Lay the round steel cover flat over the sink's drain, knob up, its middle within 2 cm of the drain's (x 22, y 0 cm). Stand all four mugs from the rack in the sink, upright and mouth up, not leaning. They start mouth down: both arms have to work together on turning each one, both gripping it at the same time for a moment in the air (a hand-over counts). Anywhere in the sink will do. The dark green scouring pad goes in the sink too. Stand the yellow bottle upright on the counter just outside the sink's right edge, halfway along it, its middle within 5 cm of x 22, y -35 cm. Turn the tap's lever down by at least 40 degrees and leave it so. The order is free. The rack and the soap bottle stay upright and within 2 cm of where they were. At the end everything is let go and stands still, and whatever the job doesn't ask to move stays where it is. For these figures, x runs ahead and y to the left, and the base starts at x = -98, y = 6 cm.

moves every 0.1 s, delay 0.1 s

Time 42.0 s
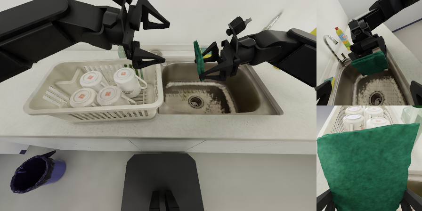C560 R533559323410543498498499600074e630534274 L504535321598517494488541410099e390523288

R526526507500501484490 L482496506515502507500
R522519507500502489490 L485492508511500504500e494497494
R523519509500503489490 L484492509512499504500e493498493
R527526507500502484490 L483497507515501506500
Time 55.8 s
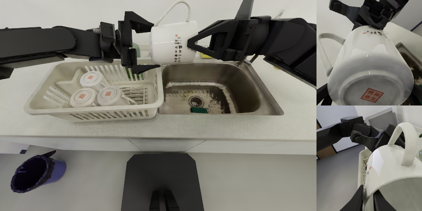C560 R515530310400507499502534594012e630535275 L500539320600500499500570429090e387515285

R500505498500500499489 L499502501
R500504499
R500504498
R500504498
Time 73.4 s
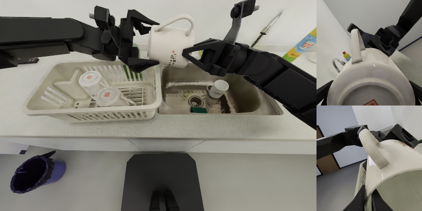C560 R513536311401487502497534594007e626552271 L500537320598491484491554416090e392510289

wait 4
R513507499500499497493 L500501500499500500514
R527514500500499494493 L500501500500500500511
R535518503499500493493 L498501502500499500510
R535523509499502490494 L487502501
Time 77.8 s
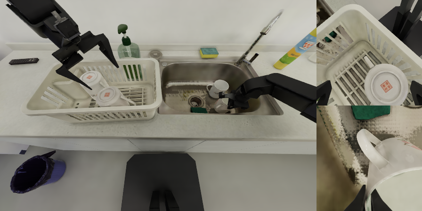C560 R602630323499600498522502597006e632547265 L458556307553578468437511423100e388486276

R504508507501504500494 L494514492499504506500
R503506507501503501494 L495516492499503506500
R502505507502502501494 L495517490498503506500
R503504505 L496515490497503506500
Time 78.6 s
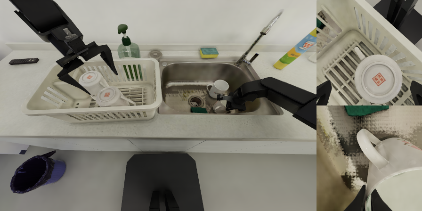C560 R603635324500600499523501597006e630551265 L454561307543584468435505425100e390485278

R502505503 L498512490497502503500
R502504502 L499510491497502502500
R502504502 L499510491497502502500
R502504502 L499509491497502502500
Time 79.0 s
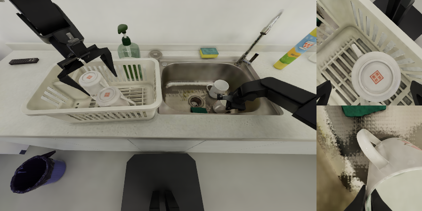C560 R603635325500600500524500597006e630551265 L454562307541585468434503425100e391485279

R502504501 L499509491497502502500
R501504500 L500507494498502502500
R501504499 L499504497
R501504498 L500502498e498505500
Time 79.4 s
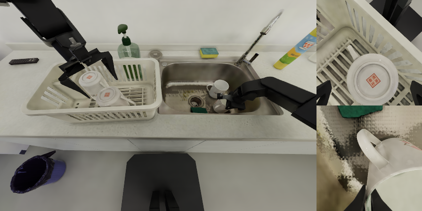C560 R603635325499600500525500597006e630551266 L454564305539585465433501426100e391485279

R501504498 L500502498
R501504498
R501504498 L500498501
R501504498 L500498501
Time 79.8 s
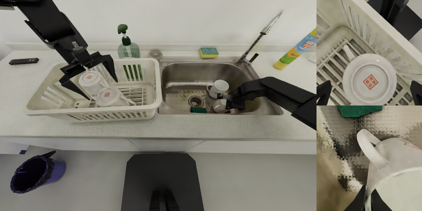C560 R603635325499600500525500597006e630551266 L453565304538585464432499426100e391486280

R501504498 L500499501
R501504498
R501504498
R501504498
R501504498
R501503498499501500534 L498512500503499502500
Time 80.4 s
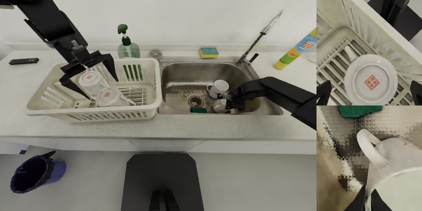C560 R603635325499600500525500597006e630551266 L454565304538585464432499426100e391486280

R501504498499501500534 L498525500506499504500
R500503498499500500527 L498532495502500503500
R500501498499500500508 L498535491
R498485500 L497528494e495526506
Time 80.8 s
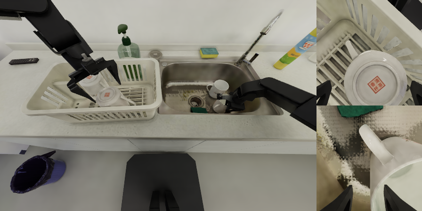C560 R603637325500600500526500597038e629551266 L454572305536588471433503426100e391489281

R496470500 L497520496e494523503
R494464502 L500513501
R495461504505498506500 L498508503
R489464502507496513500 L499505502
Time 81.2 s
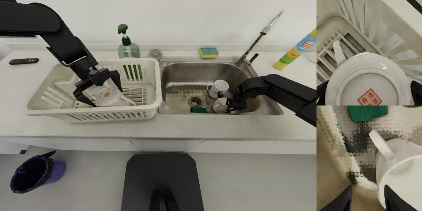C560 R600629323498600497526503597039e631549264 L454579303536588468432500426100e390495283

R485465501508496515500 L499504502501499501460
R483466500507497515500 L499504502500499501460
R480470497506496516500 L498494504501500501460
R479472496507496516500 L499484507503500501460
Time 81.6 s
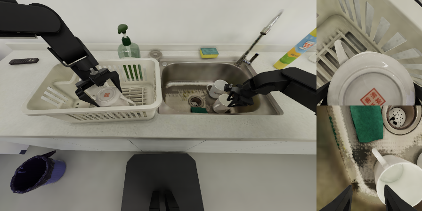C560 R593617324476597505521500598039e635544259 L454579303535588469433501426091e390495282

R483474496506497513500 L501471508504499501460
R486476496505497511500 L504459509504499500490
R486478498505497511500 L502461509504500500490
R487479497504497511505 L503462506
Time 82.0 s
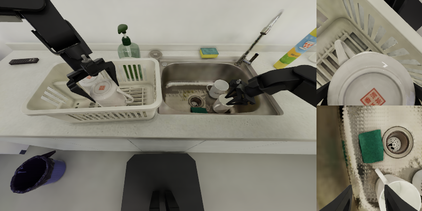C560 R586609322458590510517497599039e637542255 L453569305534590471433502426091e390489280

R488480497504497510505 L504461505500500500490
R489479497505498510500 L503460507
R485475496506497512500 L511457509500499498490
R483473495506496514500 L515454507499499496490
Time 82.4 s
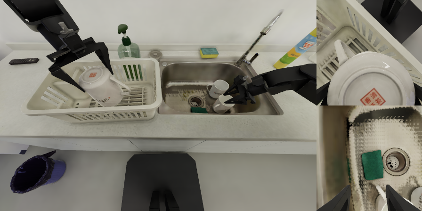C560 R579602321442581512514495599043e638542253 L454554304535589469433501426091e391481277

R482472496507496514500 L518466511500498490490
R482473496507496514500 L520479513500497483490
R482472495507496514500 L522490513499496480490
R482472496507496514500 L520496513498495480490
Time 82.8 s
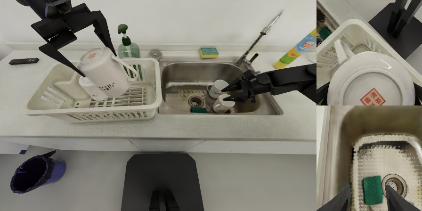C560 R570591319425564514510490599043e639543250 L463542306550580467435510425091e392479276

R480473495507496514505e498512493 L522494513498496480490e494517503
R478473495506496515505e497515495 L523492513498496479490e496515504
R475473495507495516500 L521494512498496481490
R474474496507495516500 L521496512498495480490
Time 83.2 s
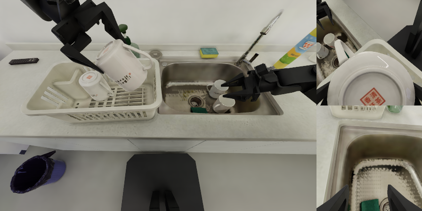C560 R564581317412546515509485598047e639547247 L472540309572561467443525422091e389487278

R474473495507495516500 L521495512498495480490
R473473495507495516500 L520493511497496480490
R472472495507496514500 L519494510498497482490
R471472495506496512500 L518495510498497484490
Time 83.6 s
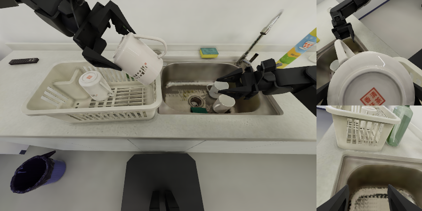C560 R553571316403523512507479598047e636553248 L481539313587539470456537418091e388495281

R475474493505496511500 L516495508499498487490
R474473494505496511500 L517494507499498487490
R473470495506497512500 L520492508498498484490
R474472494506497511500 L520493505498500486490e506522511
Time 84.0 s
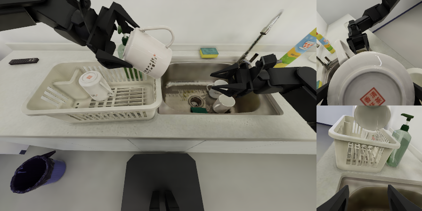C560 R544563314401508509507476597047e632559250 L486537316594520474467543416091e388502283

R473471494506496512500 L520495505498500487490
R474471494505496512500 L519493508499498485490
R475471495505496512500 L518494507498499487490
R485480495505497507500 L513495503498500492490
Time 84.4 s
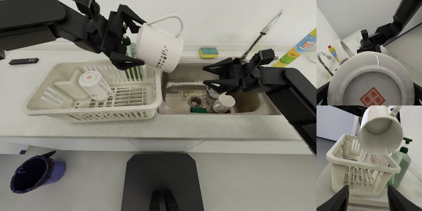C560 R533555313400493506508473596047e627566253 L493536318597502475477546414091e389510286

R488484497504498505500 L512494504500500493490
R489484498504499505500 L510493505500499492490
R487483497504498506500 L511495504499500492490
R489485496504498505500 L511497503499500493490
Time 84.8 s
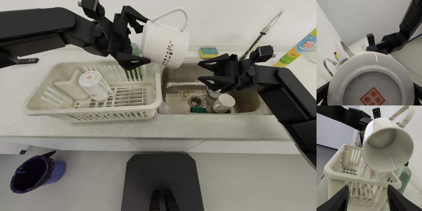C560 R528551312401485503508471595047e624570255 L496535318597493476482547414091e390513288

R493487498503499504500 L510495504500500494490
R494488498503499503500 L508494504500500495490
R494489498503499503500 L508494504500500495490
R493488498503498503500 L507495504500500495490
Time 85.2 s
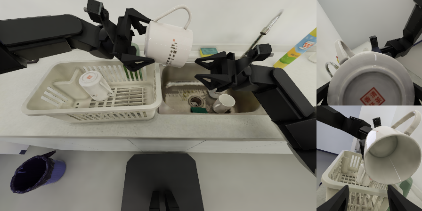C560 R525548311402480502508470595047e621572257 L498535319596488477485548413091e392516289

R493489497503498503500 L508495503500500495490
R495490498503499502500 L507495503500500496490
R497493498 L506495502
R499495498 L505495502
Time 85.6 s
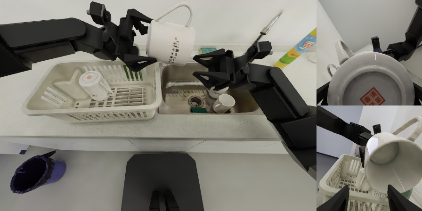C560 R523546311403477501508469595047e619573258 L499535319596484477487548413091e392517290

R500495498 L504495503
R499495498 L504495502
R499495498 L504495502
R500496499 L503497501
L502499501
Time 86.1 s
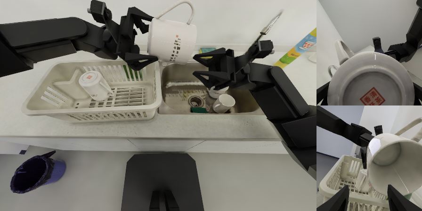C560 R523545311403476500508468594047e619573258 L500534320596483477487548413091e393517290

hold
hold
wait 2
R491494499500500496500
R482487499501499491500
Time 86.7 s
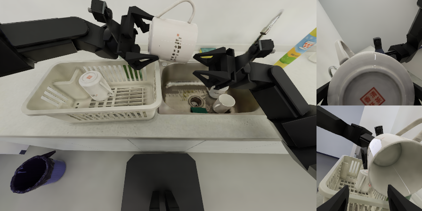C560 R523544311403478501509468594047e619573259 L500534320596483477488548413091e393518290

R481487494502497494500
R487495495
R491504497
R490502498
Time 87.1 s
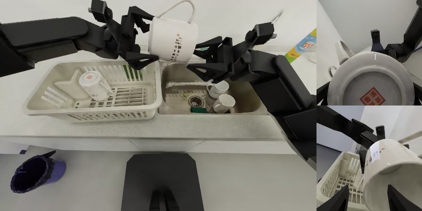C560 R517540311401484500506464593047e619569265 L500534320596482477488548413091e393518291

R490501497
R491500497
R492500497
R495501498
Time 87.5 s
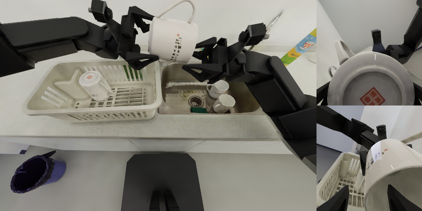C560 R514540311401484500506465594047e617571266 L500534320596482477488548413091e393518291

R497501498
R499501499499499500460
R499501499499499500460
R499502499499499500466
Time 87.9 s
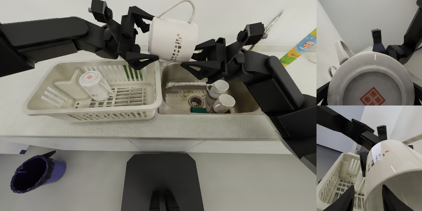C560 R513540311401484500505465594024e616571267 L500534320596482477488548413091e393518291

R499502499499499500486
R499502500499500500492
R499502500499500500492
R499502500500500500492
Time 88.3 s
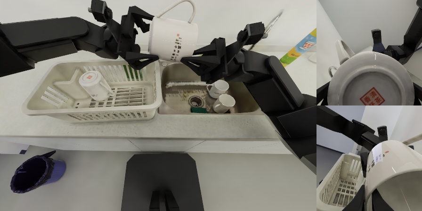C560 R513539311401484499505466594008e616571267 L500534320596482477488548413090e393518291

R499502500
hold
hold
R499502500
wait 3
R500502500
R500502500
R499502500
R499502500
hold
hold
R514505504499501496492 L500501500500500500514
R528508507498501492492 L499501500500500500510
R526507507499501493492 L499501500500500500510
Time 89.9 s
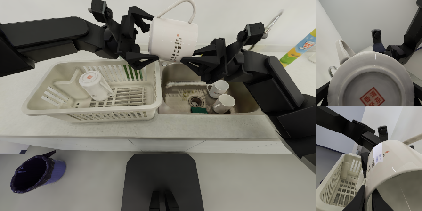C560 R514541310401486498503467594007e617570267 L500534320596482477488548413094e393517290

R522501514499504490494 L484501500500500503500
R514496514498504488495 L469502501501500505500
R512491509500502491495 L469501505503499504500
R516495513500503488495 L471504508506498509500
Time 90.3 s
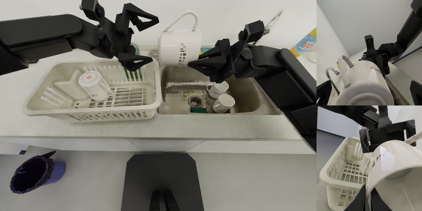C560 R520545314400504501500470595006e623561267 L495532319595483475485548413099e391516288

R516498515497503484495 L476508505507501515500
R518497519498504482495 L473506506509501516500
R520496520498505482495 L469508510509500516500
R518498520498505483495 L469510509508500516500
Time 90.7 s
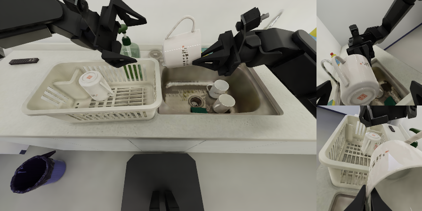C560 R525548319404529503495474596006e627549272 L486535319595503470473553419099e388510284

R515498518498504483495 L470509509508500516500e492488489
R515499518497505483495 L470508507508500516500e492490489
R515499518498505483495 L471506508508500515500
R516504521498504483495 L471503508509500515500
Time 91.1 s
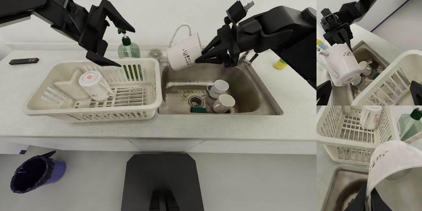C560 R529552325417555505493480598006e627538277 L476540320591528468458552426099e386505281

R515509524498504483495 L471504507509500516500
R512514527497505485495 L472506505507500514500
R505517524497503488495 L475507504506500512500
R503516521498502491495 L479508503505500511500
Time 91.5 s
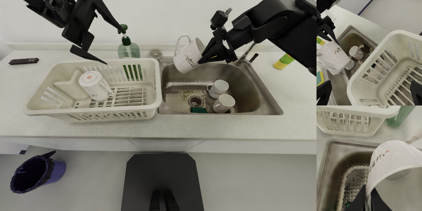C560 R535560333435575507493485599006e624532283 L467541323582548470446551433099e385500279

R505519522499503490495 L479506502505501511500
R506521524499504489495 L478506502505501512500
R504520523499504489495 L479506500505501511500
R504520523499503489495 L479507499505501511500
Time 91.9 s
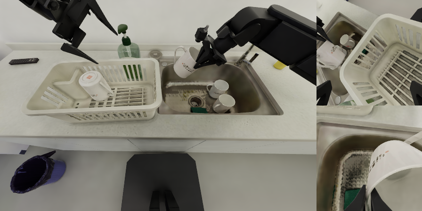C560 R536572340449586505494490599006e618532290 L460543324574562473437548438099e385496277

R504520524499503489495 L478507499505501512500
R505519524499504489495 L479506499505501512500
R504520523499504489495 L480506499505501511500
R505521524499503488495 L479508499505501512500
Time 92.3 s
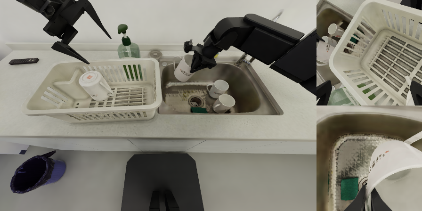C560 R537584347466594504495494600006e610533296 L453545325563574476429542443099e385492276

R504520523498503489495 L479507499505501511500
R503522521499504489495 L480507499505501511500
R504524521499504488495 L480509499505501512500
R504523517498504489495e475494516 L481509498505501511500
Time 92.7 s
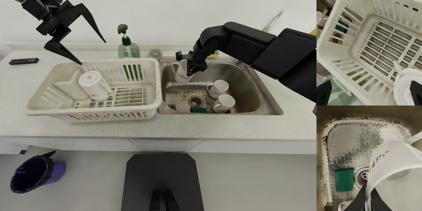C560 R538595353484599502496498600006e600535303 L446547326551584480422535447099e385489274

R501526514499504493495e478498512 L483509498504502510500
R503526513501502495495 L483510498504501511500
R501529512500503498495 L483510499505501511500
R502523506 L488507498504501508500
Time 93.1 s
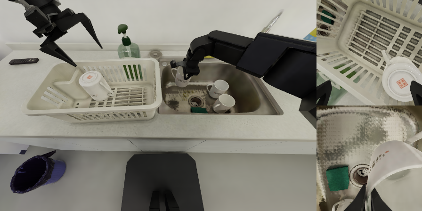C560 R537607358494600502498498600006e591536307 L441551326539591484417527451099e385487274

R500525503499502499495 L488508498503501507500
R501528504500502498495 L485511499504501510500
R497532504499503498495 L484513499505501511500
R497523502 L489509498503501508500
